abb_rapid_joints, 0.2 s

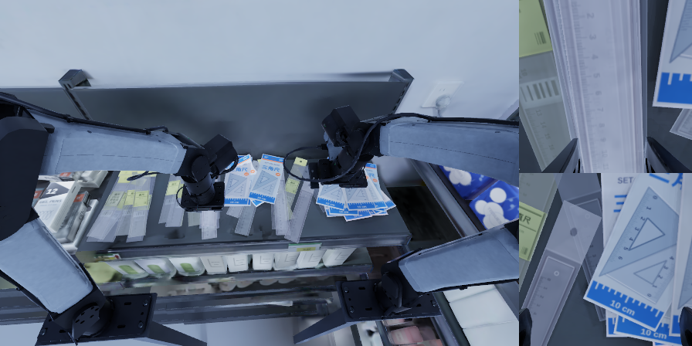R joints 19 81 50 -44 5 19, 273 -232 83, 27 0 -96, -1 -100 -1, 94. L joints -44 101 60 -43 -6 -43, 242 103 34, 14 0 -99, -1 -100 0, 43. Camera -89 -1 573, 64 -6 -77, -6 -100 3
T_ROB_R: MoveAbsJ [18.9,81.3,50.2,-43.9,5.0,19.0], vmax, fine, tool0;
T_ROB_R: g_MoveTo 94.4;
T_ROB_L: MoveAbsJ [-43.7,100.8,59.5,-42.8,-5.9,-42.6], vmax, fine, tool0;
T_ROB_L: g_MoveTo 42.6;

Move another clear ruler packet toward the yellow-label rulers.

T_ROB_R: MoveAbsJ [30.0,95.4,64.3,-47.8,9.2,40.3], vmax, fine, tool0;
T_ROB_L: MoveAbsJ [-43.8,101.3,58.6,-42.0,-5.9,-42.7], vmax, fine, tool0;
T_ROB_L: g_MoveTo 54.8;
